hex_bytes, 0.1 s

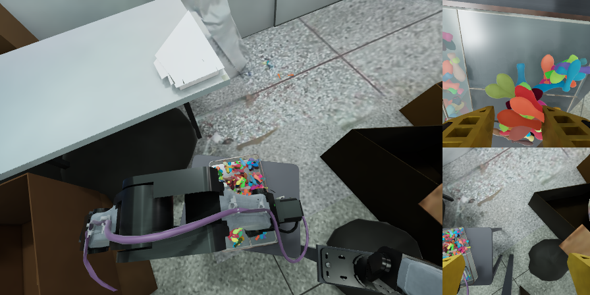R 382 245 178, 8 87 48, 99 -2 -14, 93. L 49 677 32, -4 100 0, 26 1 -97, 38. Camera 561, -6 92 38, 100 7 0

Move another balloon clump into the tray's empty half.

8008008008008008000008038038007F8804805A37
